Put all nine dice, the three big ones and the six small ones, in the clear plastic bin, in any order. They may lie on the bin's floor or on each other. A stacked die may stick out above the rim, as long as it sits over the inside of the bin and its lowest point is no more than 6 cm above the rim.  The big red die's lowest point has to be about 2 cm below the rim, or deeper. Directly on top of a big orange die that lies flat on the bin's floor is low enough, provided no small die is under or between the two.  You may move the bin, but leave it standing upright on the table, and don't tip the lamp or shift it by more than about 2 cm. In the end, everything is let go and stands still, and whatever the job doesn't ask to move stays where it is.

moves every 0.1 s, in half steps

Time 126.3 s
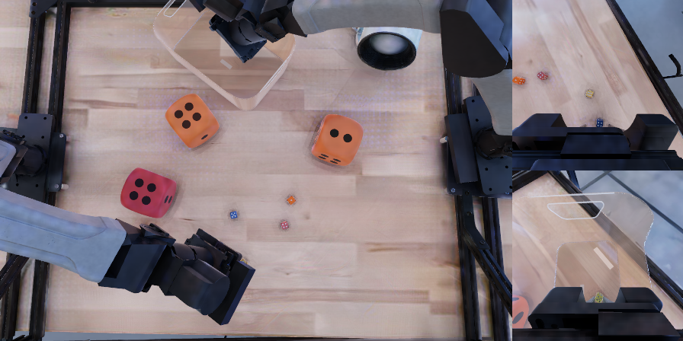C582 R490670338458583536564500577014 L476668229537591482457500410044

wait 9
L502502499
L500504496
L502510493
L500516489
L500518489
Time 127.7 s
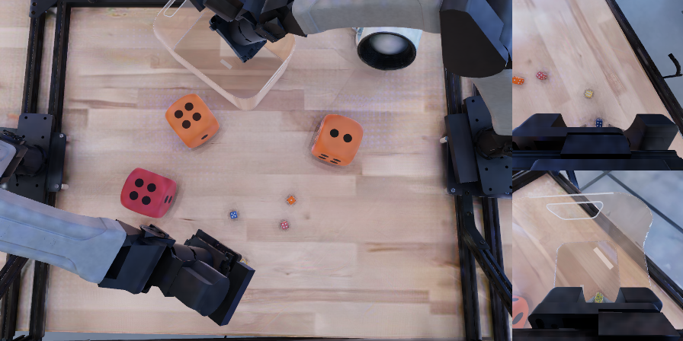C582 R490670338458583536564499577014 L476669229536592482456500410044

L503518490
L506516493
L507514495
L509512495
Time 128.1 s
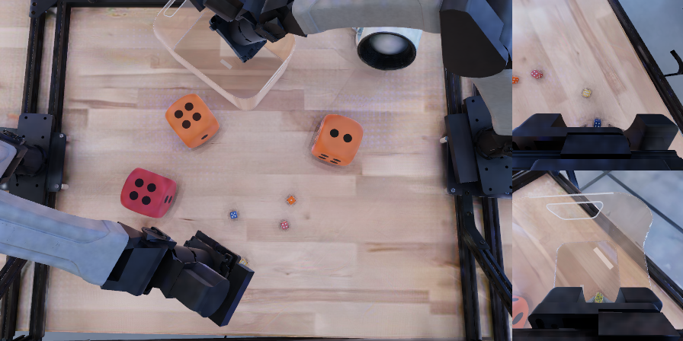C582 R490670338458583536564499577014 L475670228535592483456500410044

L509510495
R502502499500500500514 L509510495499500496495
R502502499500500500511 L509510495499500496495
R502502499500500500507 L509510495499500496489
R497492499 L507508495499500496489
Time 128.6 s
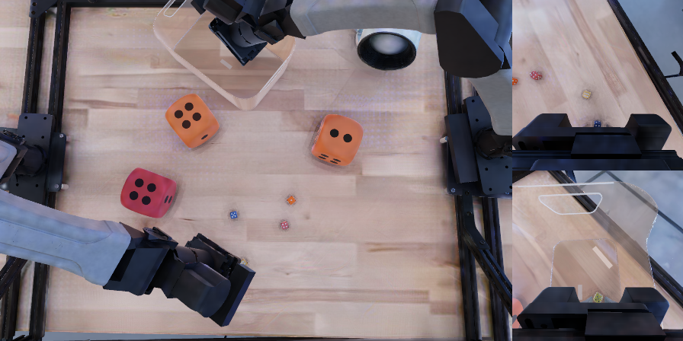C582 R491671338459584536565498576024 L476671228536592482456499410029

R497488499 L504504499499500498495
R497488499 L500502500502500499489
R497488499 L497504503503500501489
R497488499 L495504504503500501489
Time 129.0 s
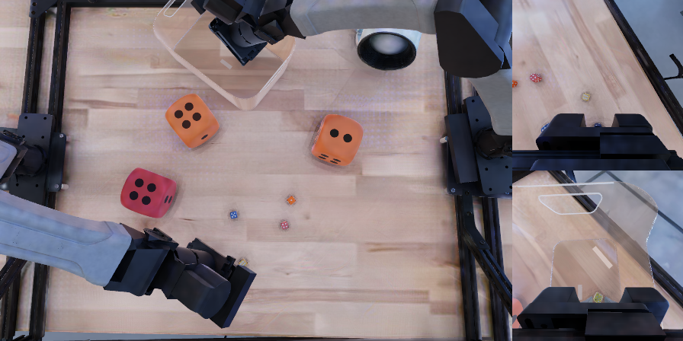C582 R491671338459584536565498576024 L477671227537591481456499410013

R497488499 L495504504
R497488499 L495504504501500502495
R497488499 L495504504
R497490499 L495504504
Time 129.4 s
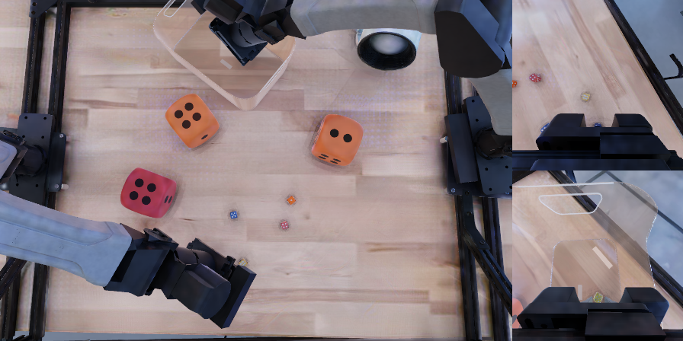C582 R491671338459584537565498576024 L477671227537591481456499410012

R497490499 L495504504
R498486501 L495498504
R497482499 L495492504
R501458497 L493466509501498502495
R504434494 L490440514500496500505
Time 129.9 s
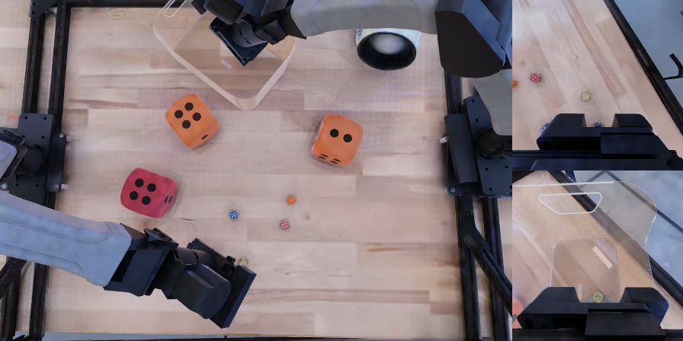C582 R492671338460584536565498576024 L477671227536591482456499410011

R509398490 L481402539500490500500
R507366489 L475366563499484496505
R515346477500492506500 L470350590497478493500
R523340465501484508500 L464360614497472493500
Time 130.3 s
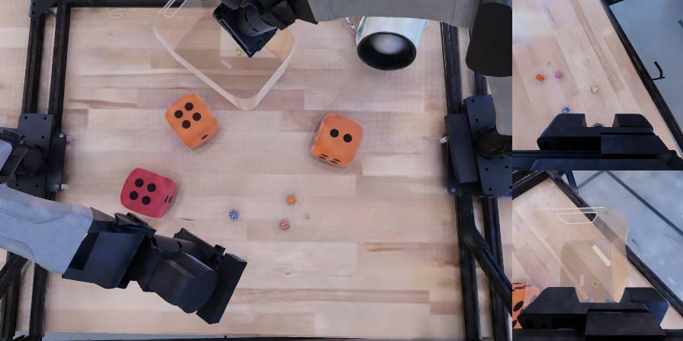C582 R496657336461585536564498576024 L475654234541589482462499408011

R534358453500478506500 L452408621499472498500
R539386445499474503500 L443450616503474503500
R547418439497472497500 L443474603503476507500
R539460451496476491500 L455482573502484506500
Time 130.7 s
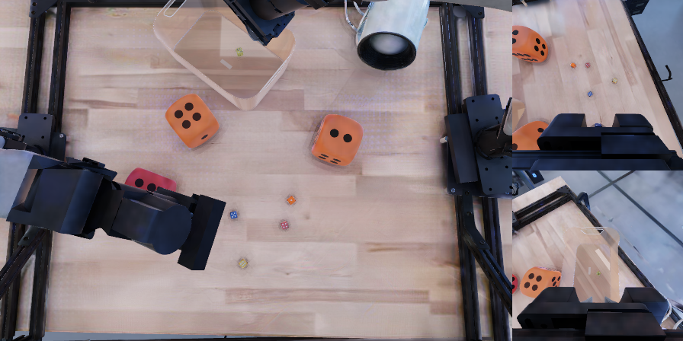C582 R500638331454582534558499581024 L470646249545588487474499404011

R542474448496474491500 L466478573503484501500
R545470444497470493500 L468478579501482497500
R552460435496468495500 L467480594500478496500
R547452431497464499500 L472482601500478496500
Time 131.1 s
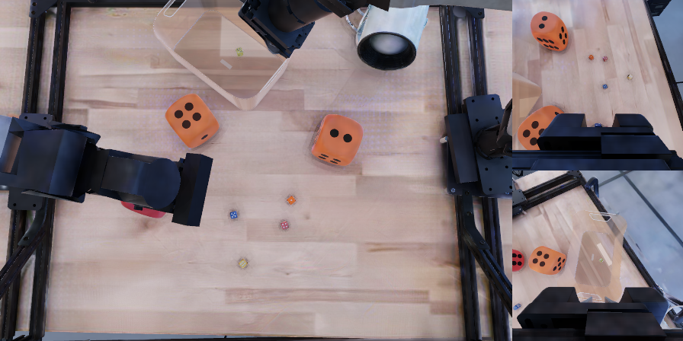C582 R509635322455585526547498588024 L465646263546589493488499401011

R539458429499462503500 L477482597500480494500
R536474433498464501500 L482482588502484493500
R534488431499462496507 L488482586501484491500
R529494429499462496507 L496480585500486489500
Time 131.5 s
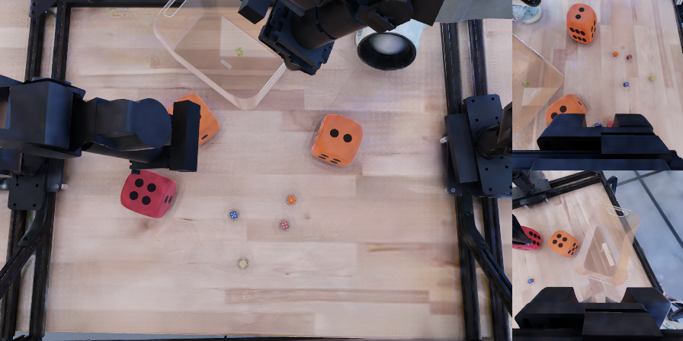C582 R515631312452586519533498594028 L462646278547588500502499400011

R526492432499464498505 L503480582500486489500
R524490429497464499505 L512478583501486487500
R520488428498464501505 L520476582503486484500
R515490432498464501500 L525478578503486484500
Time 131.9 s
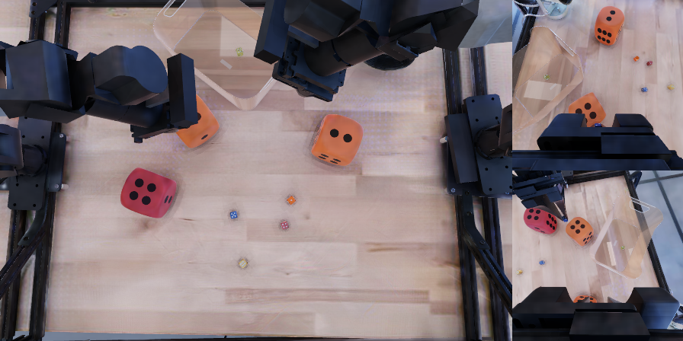C582 R519632302451587510517498599035 L462646292548587506514499401011

R511500427498464501506 L534480579503486486500
R508508424499464498506 L544480582503486486500
R504514426500466500500 L550476581503486486500
R495522425499466503500 L561466586506484483500
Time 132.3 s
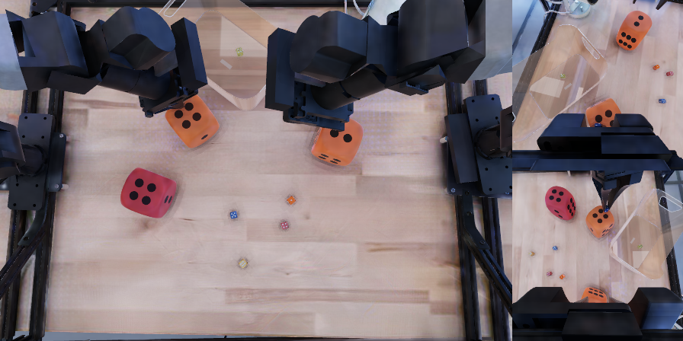C582 R523635290454589502500498600041 L464648304548587511526499403011

R489528427500466504500 L567462586507484480500
R479530429498466507500 L569464585506484483500
R469532424497466510500 L568468588506482483500
R462538422497466510500 L569470587507480485500
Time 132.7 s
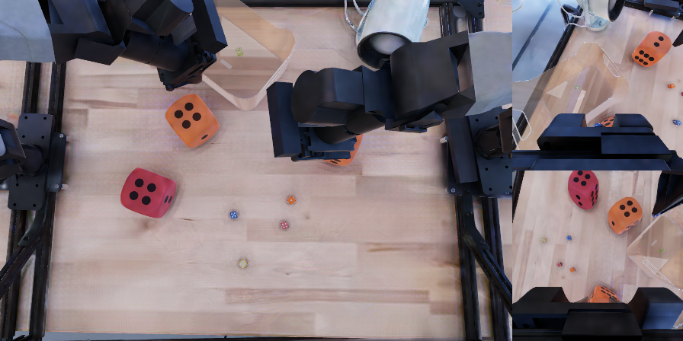C582 R524641280456590496487498599041 L471647314549585516533499406011

R459548421498468507500 L569470587507478485500
R463542443498476505500 L553468566506482487500
R466548444499476503500 L553470567506480487500
R467550442499476503500 L554474574507478489500
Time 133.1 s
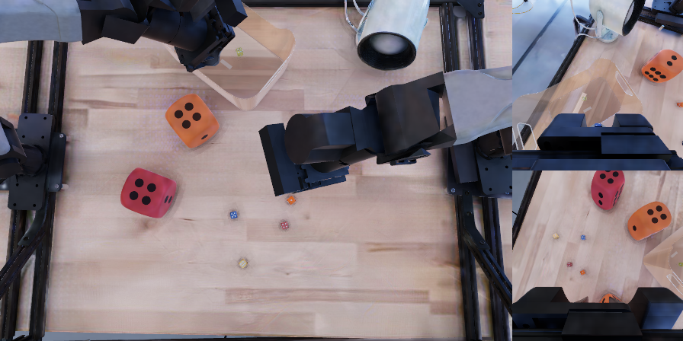C582 R522646270456589489474498596041 L479647322551584520540498408011

R462558429499472503500 L563480587508474488500
R468550439498476501500 L547480572507478491500
R471554447498478501500 L543496567507478491500
R470554454497482503500 L545506568507478491500
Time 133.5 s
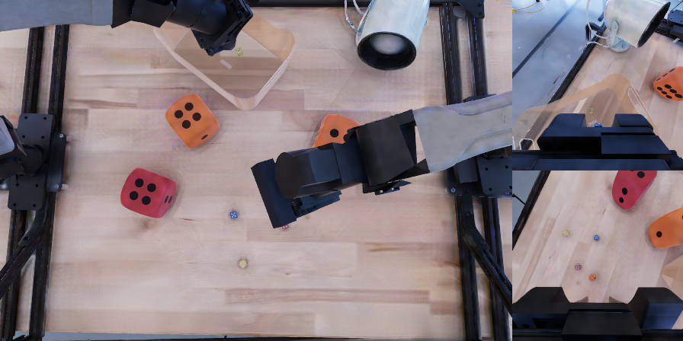C582 R520653261459590485463499593041 L486648331550583525548498412011

R466558451498480505500 L554518574509478490500
R471570458499484503500 L545536567509480490500
R476570466499486503500 L531542554509484490500
R477564479497490503500 L525538544509488490500
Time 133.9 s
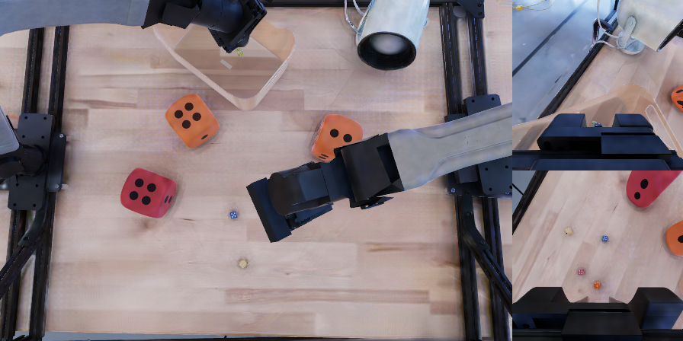C582 R518661257460590483457498590041 L492657337549582529554498416011

R477546485497494503500 L519524538507490491500
R475538486496494506500 L509526531506492493500
R477532485496494506500 L503528525504492494500
R480534486497494503500 L500530522505494496500
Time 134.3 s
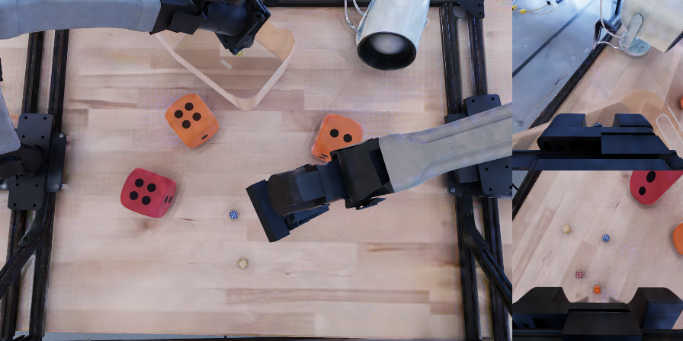C582 R518666256459590482457498590041 L495663339551580532555498417011

R482534487 L499528520504494499500
R485534489 L499522520504494499500
R485530489 L499514520505494496500
R487528488 L499510520505494496500
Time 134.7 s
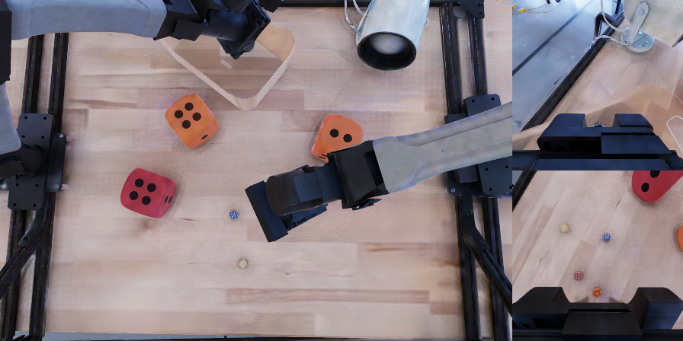C582 R517668256459590482457498590041 L495667339551580532555498417011

R488528490 L498512518504494499500
R489528489 L499514520504494499500
R489526489 L496514519504494499500
R489524489 L496508517504494499500
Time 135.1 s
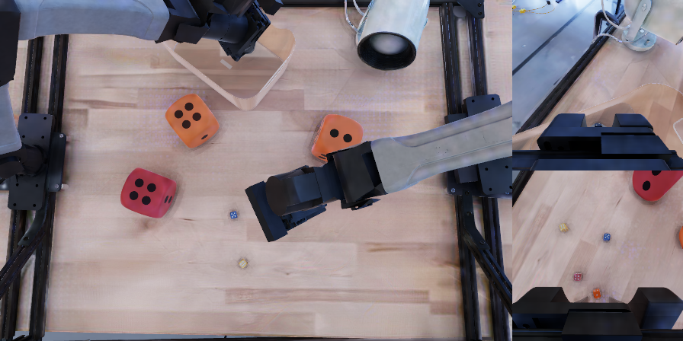C582 R517669256459590482457498590041 L495670340552579532555497417011

R489522489 L496504517502494499500
R489520489 L496500519502494499500
R492518490 L496498519502494499500
R493506492 L496498519502494499500
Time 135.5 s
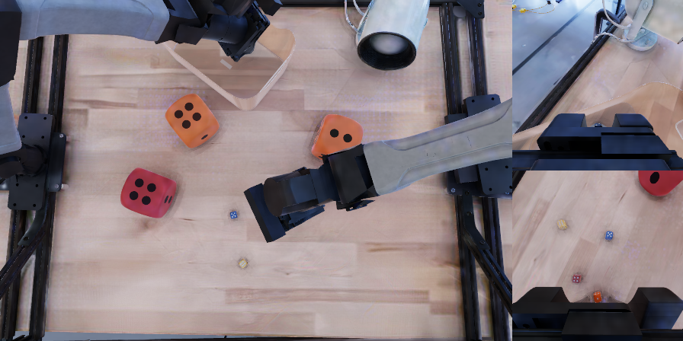C582 R517672256461590481455499589041 L495670340552579532556497417011

R491496493 L497498516
R489494493 L498498511
R489494493 L500498506
R492496497 L501498504
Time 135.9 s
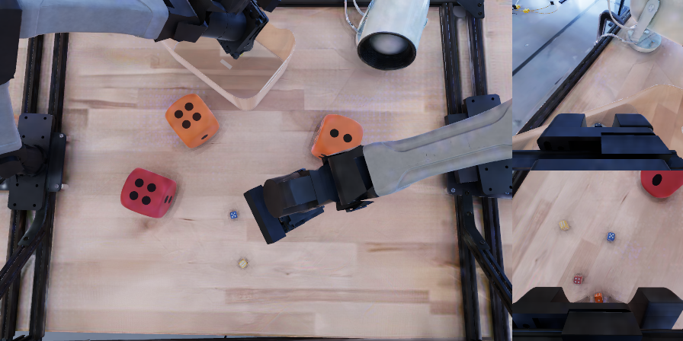C582 R517673255460590481454499589041 L494670341551579534557498418011

R493496498
R494496500
R496496500
R496496501
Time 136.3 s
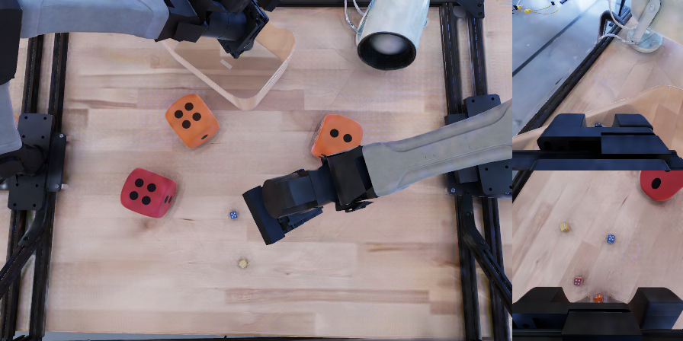C582 R516672255460589480454499589041 L494670342551579534558498418011

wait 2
R503500503
R503502503
R503502503
R503500503
R503500503
R503502503
R503500503
R503502503500502500495 L499498498500502500514
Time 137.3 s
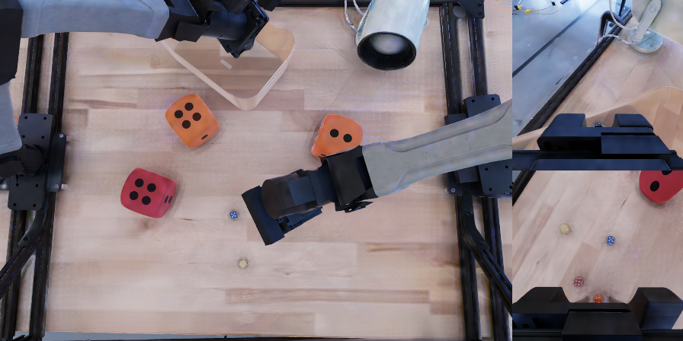C582 R515672254459589480454499589040 L494670342551579534558498419012

R503502503500502500495 L499500498500502500514
R503502503500502500489 L499500498500502500510
R503502503500502500489
R503500503502502499495
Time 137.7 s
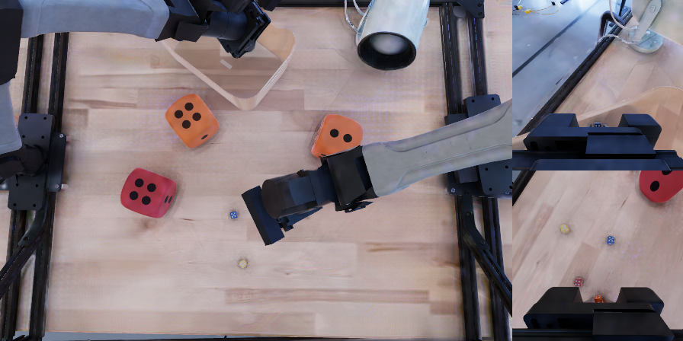C582 R515672254459589480454499589018 L494670342551579534558498419024

R503502501502500499490
R503500501500500500489
R503500501500500500491
hold
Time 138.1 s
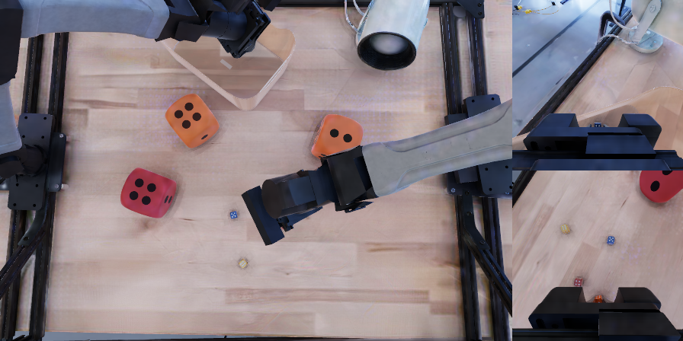C582 R515672254459589480454499589014 L494670342551579534558498419024

R503502501
hold
R503496501500500500505 L497494499
R503490501 L497490499
R504464500 L494462496
R504436500 L489436493
R507396508 L482394486
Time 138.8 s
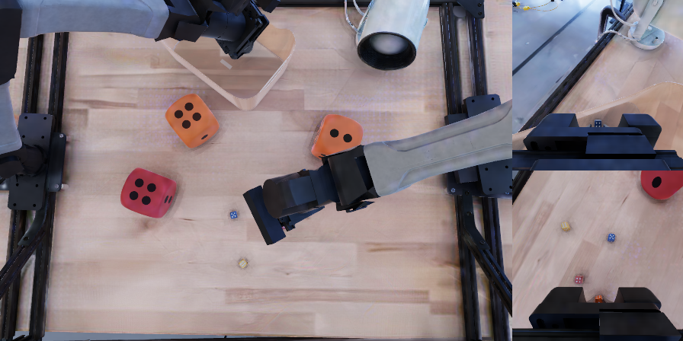C582 R517672255461590480454500589013 L493670341549580534558499418024

R502358512500502504500 L482352481
R502338538497506510500 L475326462504504494500
R503374535497506510500 L483362468504504494500
R520390563500510504500 L465382447500506500500
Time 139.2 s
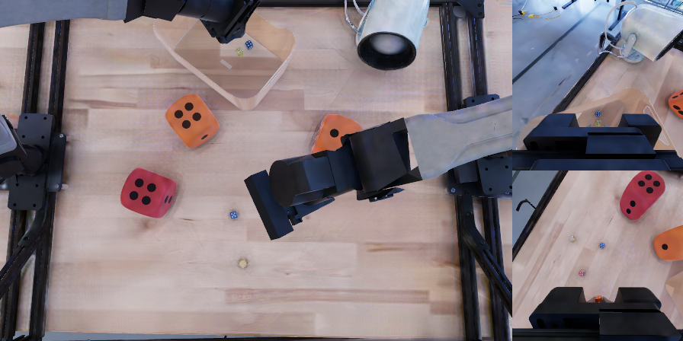C582 R517652259456588481457499590013 L490649339552578535558498418024

R530420572500510500500 L458424428496508506500
R536428578500510500500 L446442409493512511500
R531426580498508505500 L444446404495512508500
R525440555498504505500 L449464423495508508500
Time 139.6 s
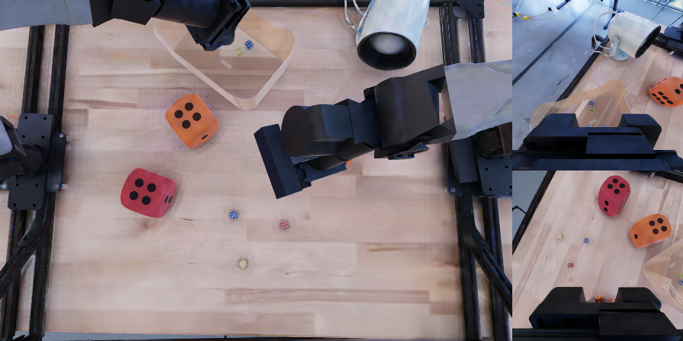C582 R520644270455588485465498594013 L486640330552579531554498416024

R528458556497502503500 L451482427495508508500
R530474561496504501500 L452494424495508510500
R535478575497506503500 L448498413493508511500
R529480564497506503500 L457492426497506508500
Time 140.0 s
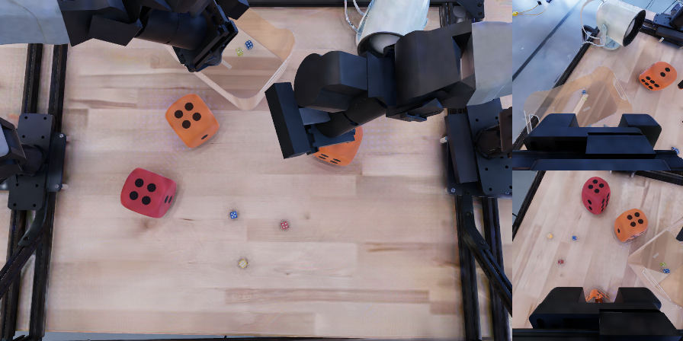C582 R522640282452587488471498596013 L480639320550582527548499412024

R521478561496504506500 L462488427498504505505
R511480562497504508500 L463488426498502505505
R509484569497506508500 L460492417496504506500
R500484579497510510500 L463494407497506508506
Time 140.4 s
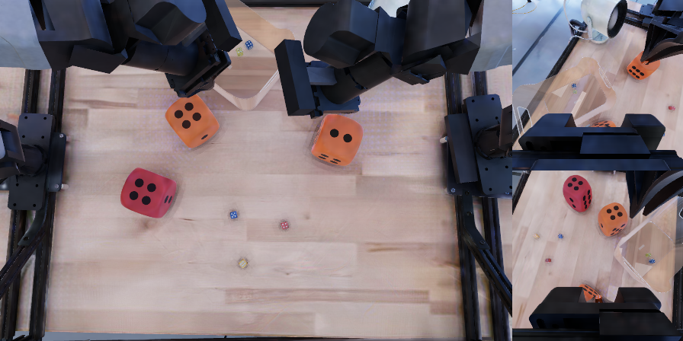C582 R525640296450586492480498598013 L477638307550584522542499409030

R486480576498510511500 L464496407497504508506
R475480565497508514500 L469496413497502508505
R454480560497508516500 L474502414497502508506
R434480562500510517500 L478506414497502510506
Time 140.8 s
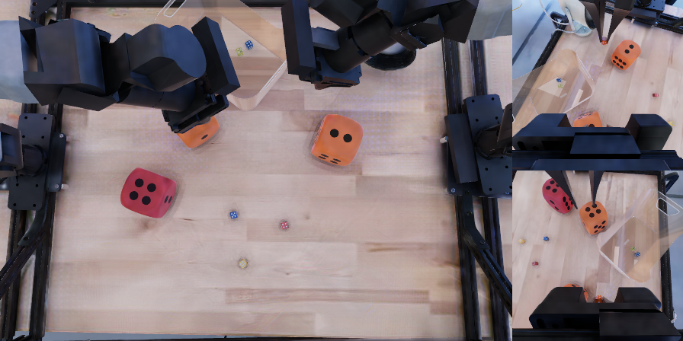C582 R525640307449586495489499599013 L476638293549586517535498406039

R424480559500510517500 L480510418499500509500
R416478555500512517500 L487518420498500507500
R411478553500514517500 L494530423499500509500
R406478551500516517500 L499542423499500509500
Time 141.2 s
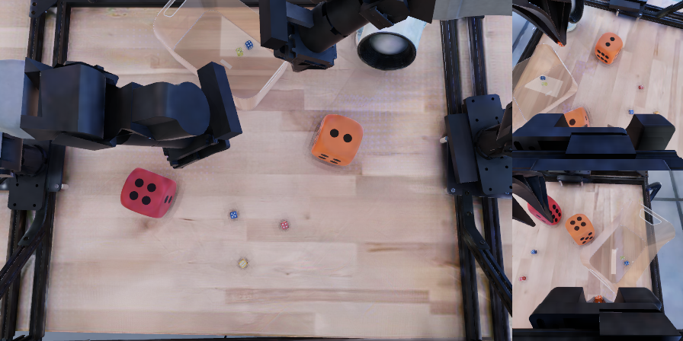C582 R514639315445583499495498600013 L476640279548587513530498404040

R427480538499512515500 L496540446500498511500
R426484537501514513500 L505540447501498508500
R421488539501516513500 L515538443500498504500
R403492543501518513500 L523542431500500504500
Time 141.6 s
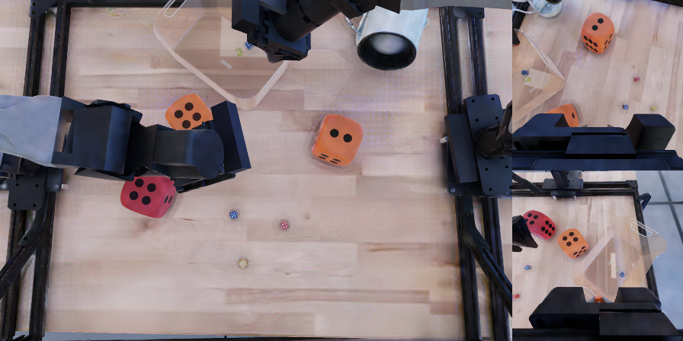C582 R504639319441581501500499600013 L476647270541591511526500404040

R422494536502516510500 L528528438
R425504533502516510500 L540518438500498494500
R421512530502516510500 L549514437498498490500
R407518531502518510500 L556520427498500490500
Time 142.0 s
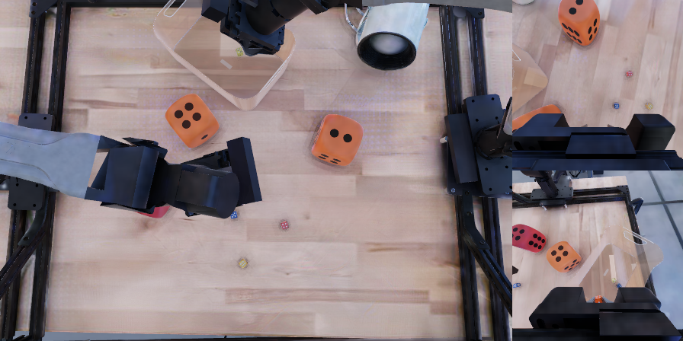C582 R493642324439579505507499600013 L479653261538592509523501403040

R421516528504516509500 L545518438497500493500
R429526521504514509500 L539522451499498492500
R431534516504512509500 L538522460499496492500
R419544518502512512500 L539528457499498492500
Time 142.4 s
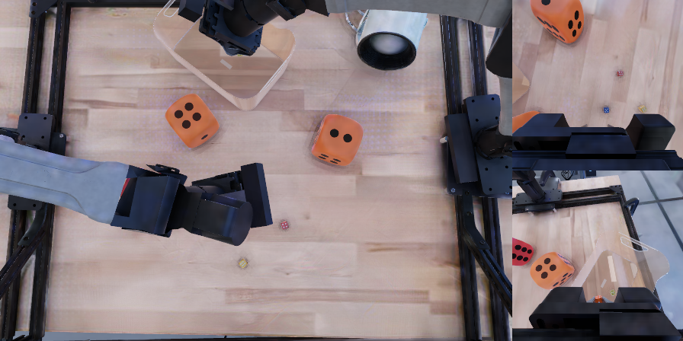C582 R485649327439579509513499599013 L482659254536593508520501402040

R431536516502510510500 L536520461498498490500
R447546512504508509500 L529522470498498490500
R460546509504506509500 L526520479498496488500
R460544509504504511500 L527524486498494490500
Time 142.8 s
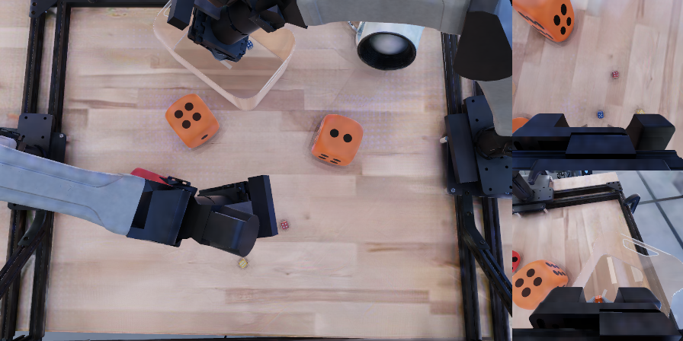C582 R479656329437577511516499599013 L484663251537593507519500402040

R468548506503504507500 L519528488499494492500
R479556501 L512528491500496494500
R487556499 L508524493500496494500
R490550497 L505522492500496496500
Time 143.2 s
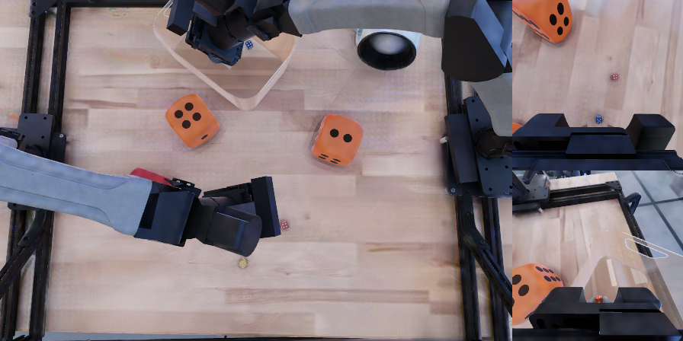C582 R477662330436576512517499598013 L486665250538592507519499402040

R490542497 L503520492
R490536497 L502520493
R490534497 L502520493
R493534498 L500518494
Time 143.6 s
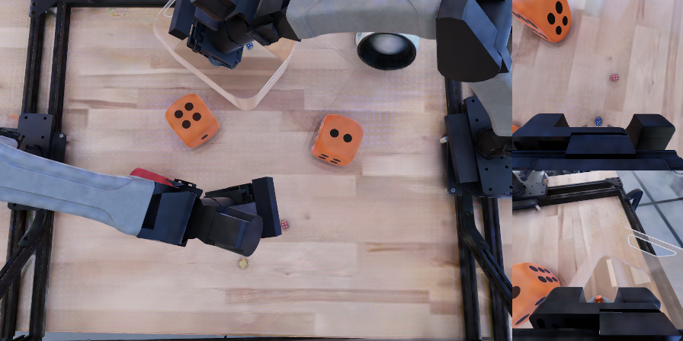C582 R476665330436576512518499598013 L486666250539592507519499402040

R494536496 L500518494
R494538496 L498518494
R494532496 L500516494
R494528496 L498516494
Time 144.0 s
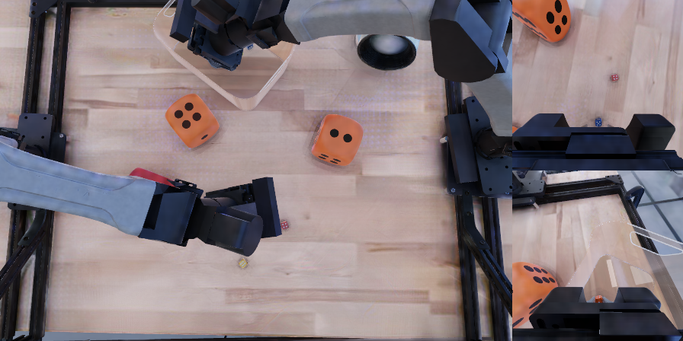C582 R476667330436575513518499598013 L486667250539592507519499402040

R496522495 L498514494
R496520495 L499512496
R496522495 L501508497
R499520496
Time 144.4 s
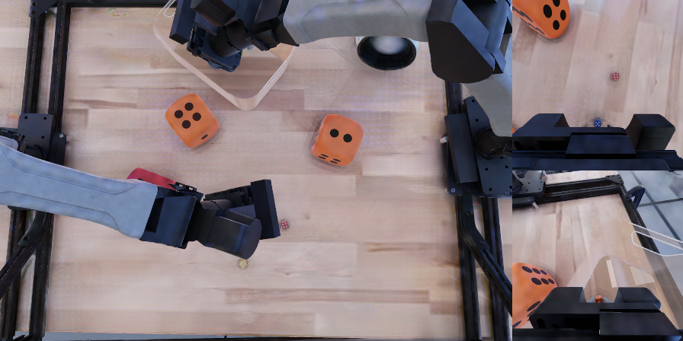C582 R476668330435575513518498598013 L486669249539592508520500402040

R501516497
R502506499
hold
R499496503
R499496503
R498496501
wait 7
L500502500
L504506500
L507510502
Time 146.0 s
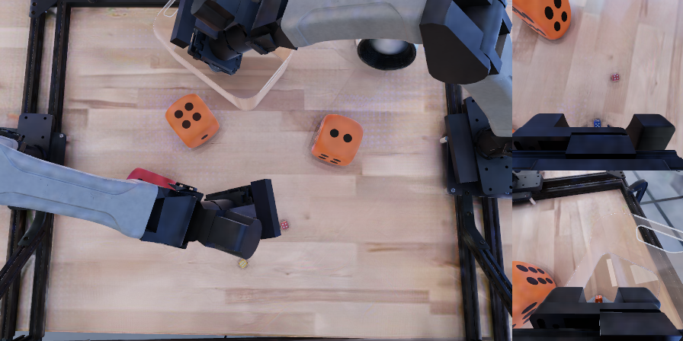C582 R476670329436576513518499598013 L486669249540591508521499402040

L509510501
L511506500
L513502499
L515498499
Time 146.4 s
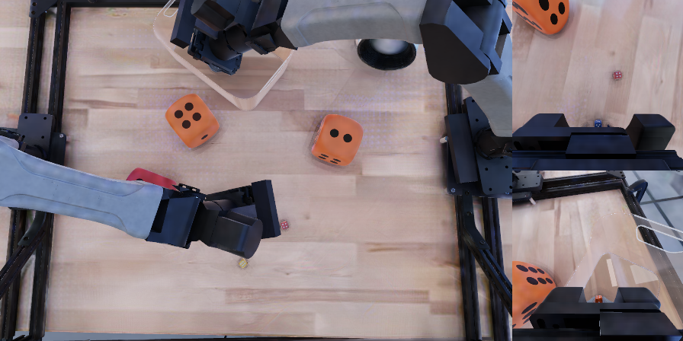C582 R476670329436576513518499598013 L485671250538592509521501402040

L514498497
L512498498
R500498500500500500514 L511498500499500496495
R500498500500500500512 L511496500499500496495
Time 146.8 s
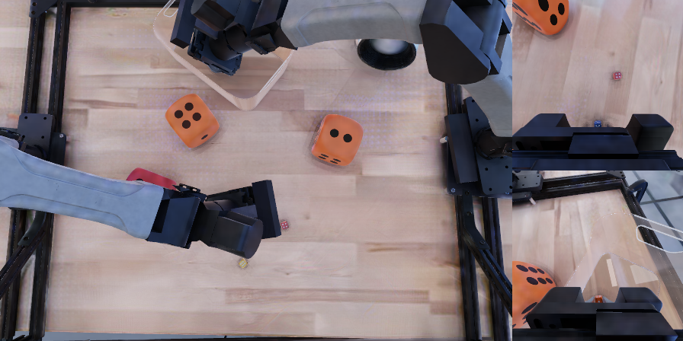C582 R476670329436576513518499598022 L486671249538592509521500402035

R500498500500500500508 L511496500499500496489
L508498499499500496489
L507498497499500496495
L504498499499500498491
